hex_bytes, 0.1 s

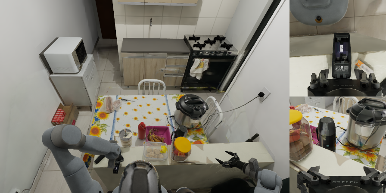R 578 1012 412, -40 60 70, 86 -2 51, 102. L -180 1147 408, 0 99 13, -100 0 3, 63. Camera 1313, 2 72 70, 100 -3 0

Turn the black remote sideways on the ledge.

89F7A57EC8678297B963E7FB7FE7E1800800800C0C
